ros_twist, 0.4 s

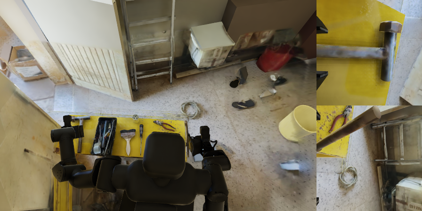R 352 -227 242, 79 13 -60, 16 -99 0, 105. L 368 654 67, 42 8 -90, 24 -97 2, 61. Camera -122 15 1332, 53 2 -85, 6 -100 1

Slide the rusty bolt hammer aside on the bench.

right_twist: {linear: {x: 0.000, y: 0.000, z: 0.000}, angular: {x: 0.00, y: 0.00, z: 0.00}}
right_gripper: {position: 0.105}
left_twist: {linear: {x: 0.044, y: 0.013, z: -0.085}, angular: {x: 0.00, y: 0.00, z: -0.07}}
left_gripper: {position: 0.060}
